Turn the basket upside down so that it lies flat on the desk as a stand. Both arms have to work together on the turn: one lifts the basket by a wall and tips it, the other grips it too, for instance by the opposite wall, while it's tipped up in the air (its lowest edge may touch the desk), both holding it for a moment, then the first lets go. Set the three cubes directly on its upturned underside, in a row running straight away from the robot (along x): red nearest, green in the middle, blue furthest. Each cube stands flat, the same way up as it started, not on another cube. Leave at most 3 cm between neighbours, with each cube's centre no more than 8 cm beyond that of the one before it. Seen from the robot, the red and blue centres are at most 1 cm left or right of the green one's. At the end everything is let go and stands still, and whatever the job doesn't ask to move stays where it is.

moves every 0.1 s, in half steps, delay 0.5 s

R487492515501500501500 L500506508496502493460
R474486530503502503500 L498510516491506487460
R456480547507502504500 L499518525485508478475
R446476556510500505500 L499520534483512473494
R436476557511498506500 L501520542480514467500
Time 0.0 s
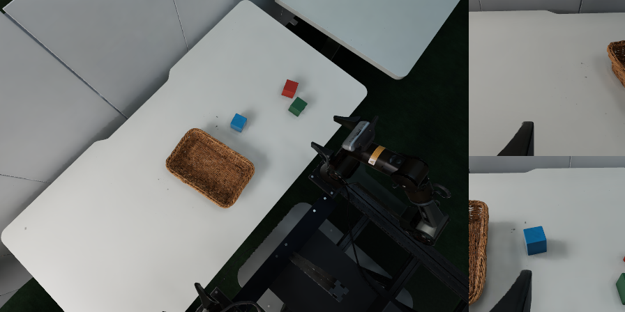C578 R563681306433544560567500574098 L467681194450549571578490562091

R432476556512498507500 L501522548477514464500
R428480551512496507500 L501524554476512462500
R426484547512494507500 L502526555474512461500
R422488540512490507500 L501528557473510462500
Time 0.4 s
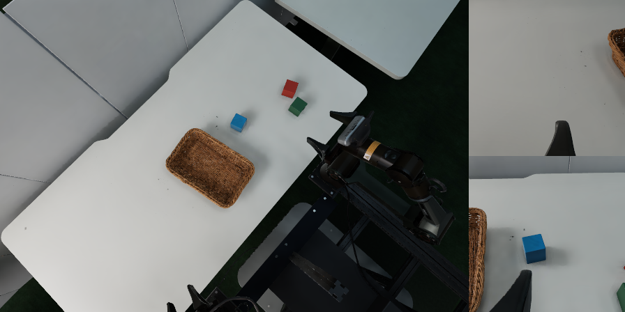C578 R557679312433541561567499574098 L466684197458561568579487560059

R420492534511488509500 L498528562473506462500
R416498524511486509500 L491532566474502464500
R413502518511484509500 L493534572476502462500
R412506508510482510500 L497536576477502464500
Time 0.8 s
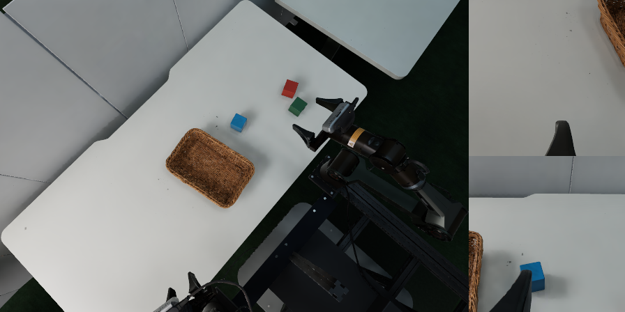C578 R547676319431537562566497575098 L467687203476576561579479557059

R414508501508480512500 L497536579479500465500
R415512492508478512500 L497538579481498468500
R417516485507476513500 L497538579484496468500
R420520476504474513500 L497540579487496471500
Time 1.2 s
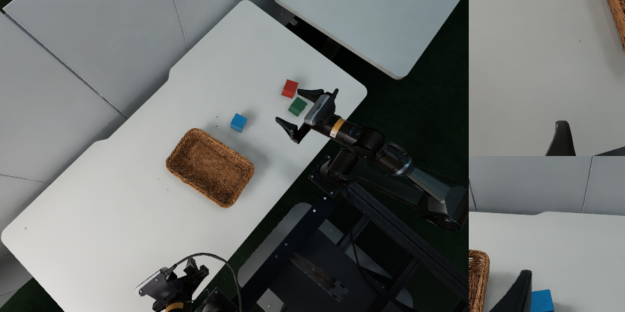C578 R534677324425531558560495580098 L465693212495589546576473560059

R423522468501472513500 L497540579488496476500
R428524458498470513500 L497542579489494477500
R429528451497470514500 L497542579491494478500
R437528444494468514500 L500542579492492480500
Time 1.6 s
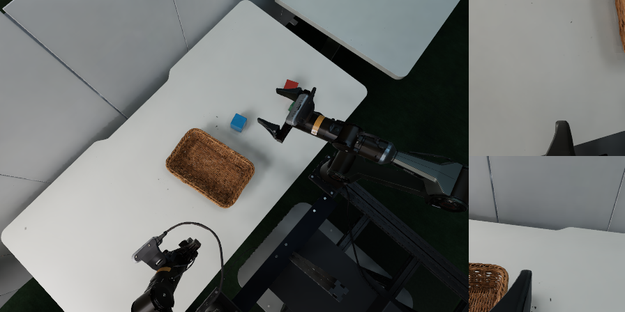C578 R519681324416525548549496587098 L464700225515594532569467564059

R444528440492468515500 L500542579495492480500
R451530433488468514500 L500544579496492481500
R454528428485466516500 L500544579498492483500
R463528425482466516500 L502546578496490484500
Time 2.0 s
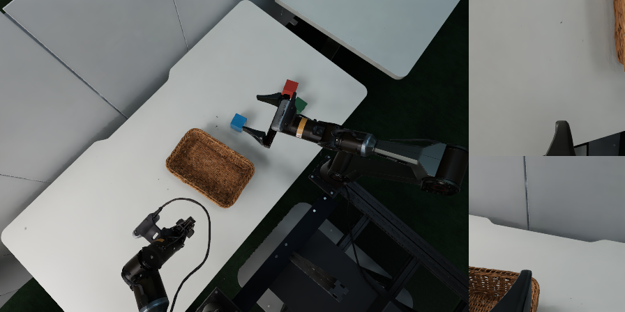C578 R507686318409521534535500594098 L463707237526593525563464568059

R469526423481468515500 L503546577498490486500
R481514444485478511500 L504532554499492490500
R489508459488484508500 L505530550500494492500
R493508469490486507500 L506528547502494493500
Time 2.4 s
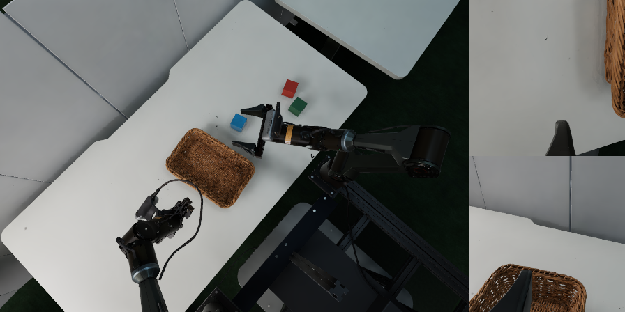C578 R499692310404518519521507598098 L462714247533592523558461572059

R495510469491486505500 L507528548502494493500
R497506476494490505500 L506520536502496493500
R498502483497494503500 L507518531502496493500
R499500490 L508518529502496496500
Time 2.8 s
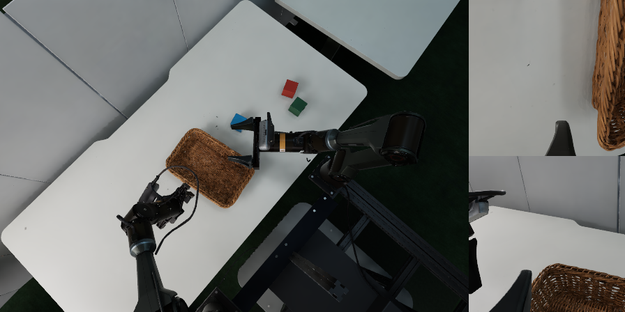C578 R495696301401513505508517598098 L461720256537590523553460575059

R499502493 L508518526
R500502494 L509516524502498496500
R499502496 L508514523
L508514523
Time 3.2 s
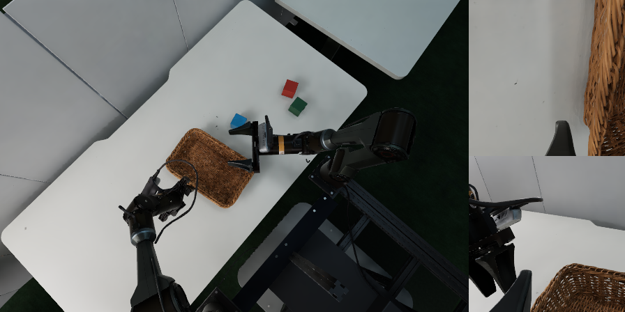C578 R494697297401511500502520598098 L461724261539589523550458576059

L508514523
L508512520503498497500
L507508516
L507504513
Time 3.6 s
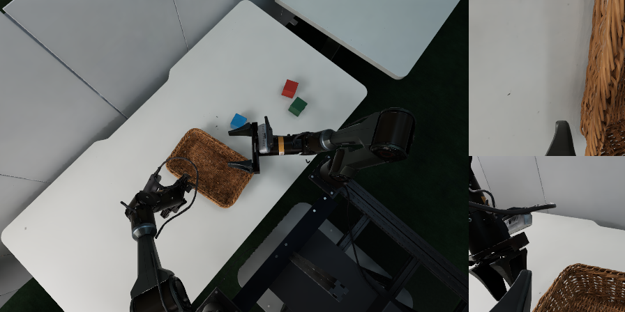C578 R494697297401511499502520598098 L462727264540589524549458576059

L507502510
L507502510
L507502507
L507502507
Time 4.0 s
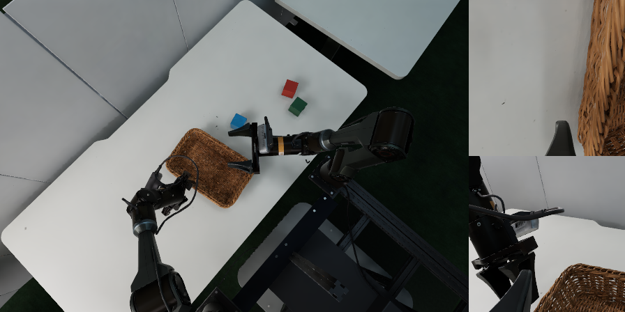C578 R494697297401511499501521598098 L462729266540588524548457577059

L504500507
L503500506
hold
hold
hold
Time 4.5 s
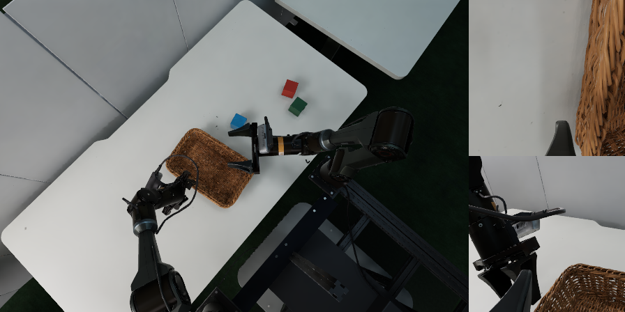C578 R494697297401511499501521598098 L462729266541588525547457577059

hold
L506512503
L510526507
L517542512
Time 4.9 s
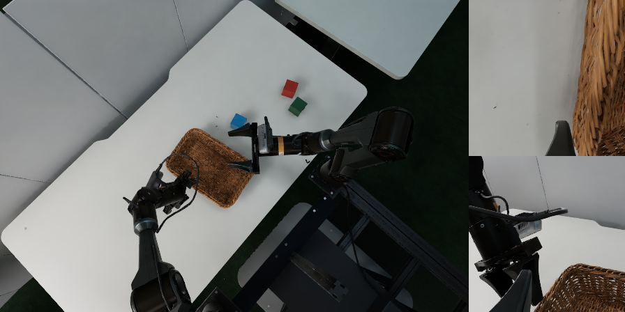C578 R494697297401511499501521598098 L463729267541588525547456576059

L524554514
L525558512
L525556509
L521546505
L516536502
L510520499499500499460
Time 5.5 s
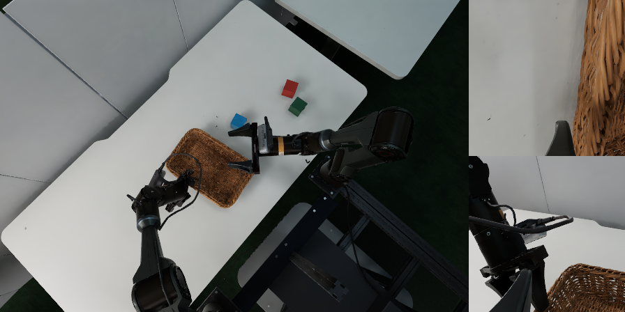C578 R494697297401511499501521598098 L464734269541588526548456576059

L506512495499500499460
L504506493496500498460
L503504492497500500474
L502502493497500500488
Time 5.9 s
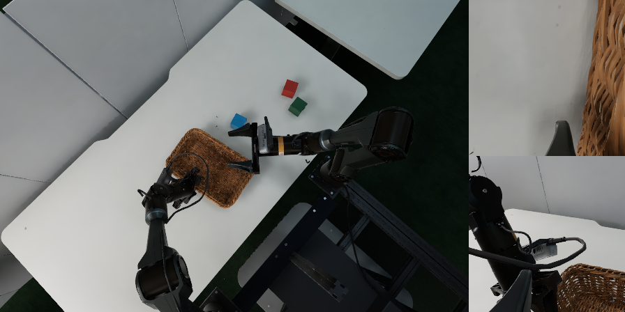C578 R494697297401511499501521598098 L468742272540588526548455576052

L502502493497500500488
L502502493497500500488
L500488494500502500490
L499472496503504503490
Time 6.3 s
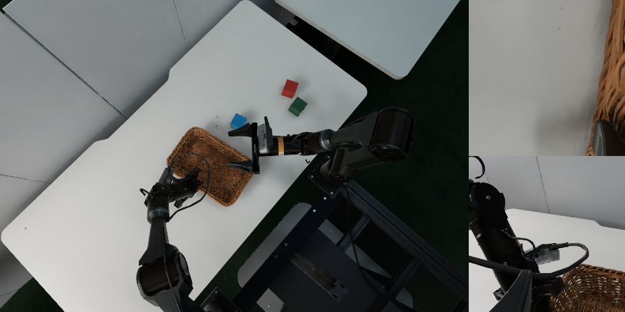C578 R494697297401511499501521598098 L468743272541588526548455576012

L493454501511508506490
L487438509518512511490
L480424519529518514490
L474420525536522518490
L469422526540524523490
L464424529543522523490
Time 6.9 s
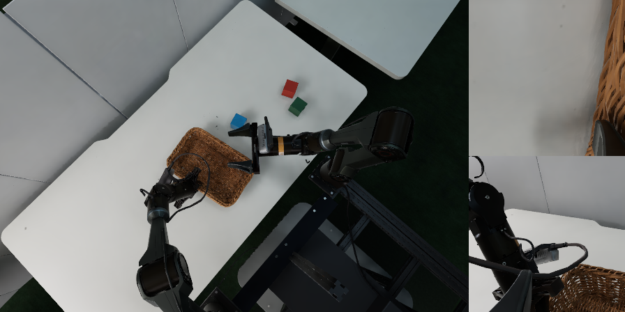C578 R494697297401511499501521598098 L468742271540588526549456575012

L459424533546522523490
L459426533546522523490
L462428533546522523490
L464428531545520521490
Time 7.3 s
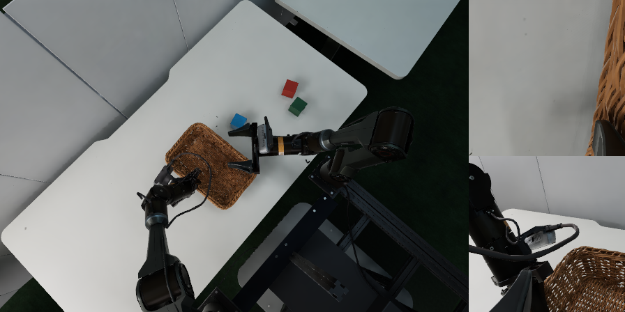C578 R494697297401511499501521598098 L467733272537587533561450561012

L464428531545520521490
L461428531544520524490
L461428531544522524490
L462428530546522523490
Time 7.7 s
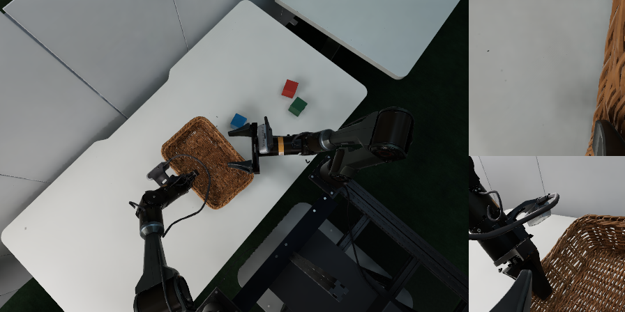C578 R494697297401511499501521598098 L462726275533582547575447540012

L464428529546522523490
L467426529547522521490
L471426527546522520490
L471424527546524520490
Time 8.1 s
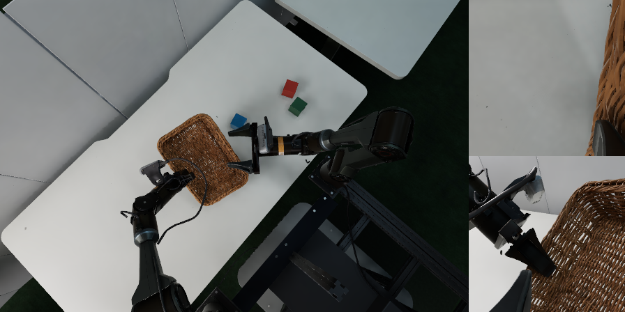C578 R494697297401511499501521598098 L457719279531575559585450518012

L471424527546524520490
L469426529546524520490
L471434527543522517490
L474438525540522517490
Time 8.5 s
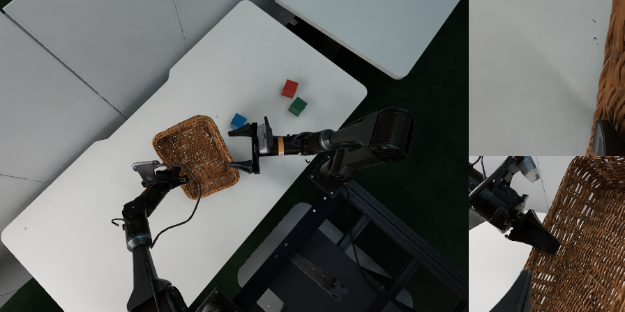C578 R494697297401511499501521598098 L451714282531565570591460497012

L478442521536518513490
L481446518532516511490
L488456514523510504490
L493464510514506500490
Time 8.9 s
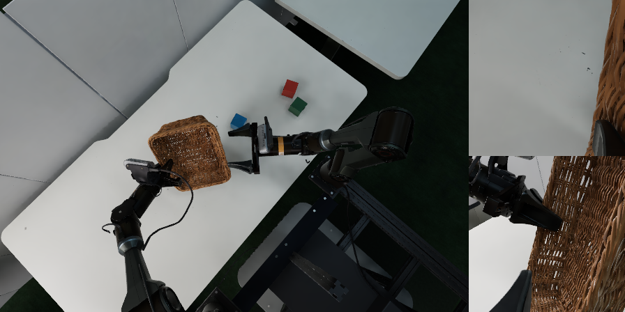C578 R494697297401511499501521598098 L446707286534553578594474477012

L494470505510502496490
L496472504510500496490
L496472504509500497490
L496474504507500496490
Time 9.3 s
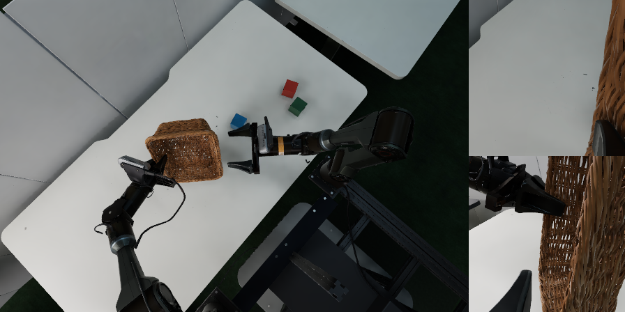C578 R494697297401511499501521598098 L442703289538545581593486465012

L497476503506500497490
L499482501
L499488501
L500492500
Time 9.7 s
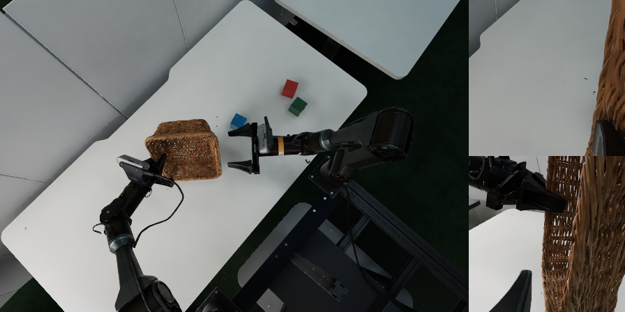C578 R494697297401511499501521598098 L442703289538544582592486464012

L500494500
L500496500
L500496500
L500496500
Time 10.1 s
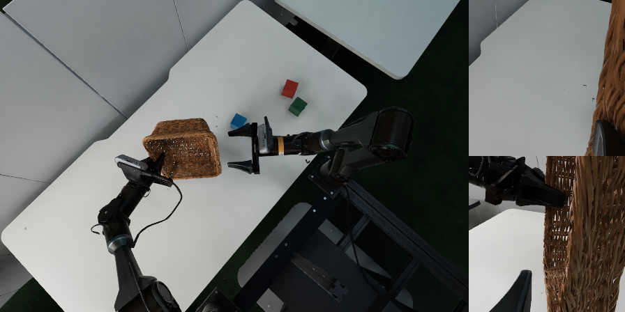C578 R494697297401511499501521598098 L442701289539541582592486463012

hold
hold
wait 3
R486508505497498503500
R470518512496496504500
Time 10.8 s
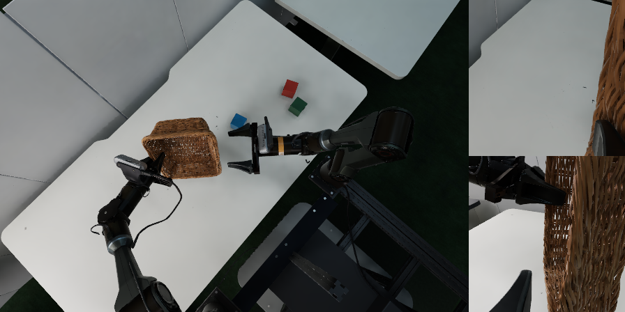C578 R494697297401511499501521598098 L442700290539541582592486464012

R446514510497496506500
R433500508500498508500
R443490507501500507500
R450490505503502506500
R456492508503504503500
R459496509
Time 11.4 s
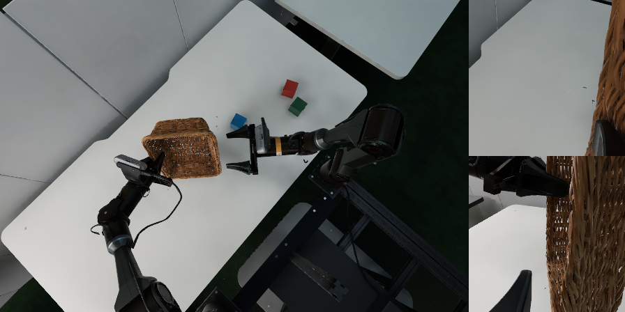C578 R489701296401511496498524597098 L442700290539541583592486464012

R463498510
R469498510
R473498509
R476498509
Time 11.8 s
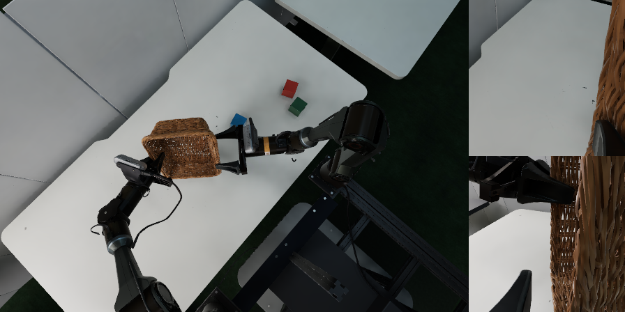C578 R482701296401509494496524597098 L442700290539541583592486464012

R476498509
R476498509
R480498511
R485498511503504500460
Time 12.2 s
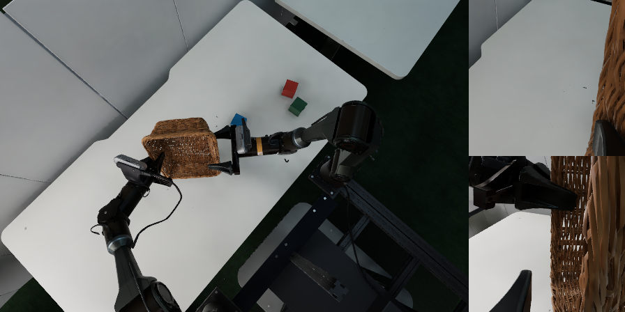C578 R478701295401509494497524597098 L442700290539541583592486464012

R490496510503504500460
R493496510503504500460
R491494508503502503460
R493494507503502503460
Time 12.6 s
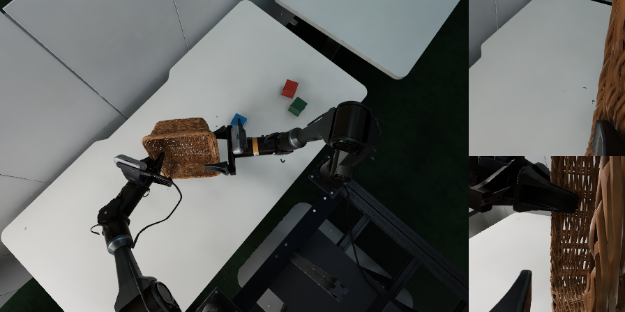C578 R475702295401509494497524597091 L442700290539541583592486464012

R494494505503502503460
R497494506504502502460
R497494506
R497494506
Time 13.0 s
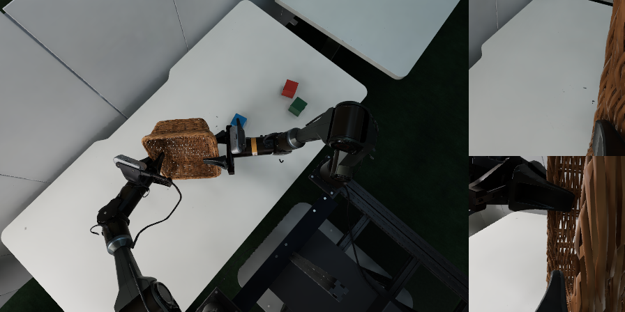C578 R475702296401510495498524597061 L442700289539541583592486464012

R498496504
R498496504 L503504500
R498496504 L503504500
R500498503 L503504500
L504502499
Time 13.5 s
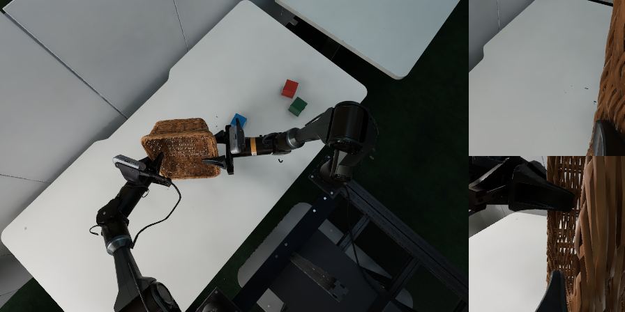C578 R474702296401509495498524597061 L441700289538541583592487464012

L504502499
L504502499
L504502499
L504502499
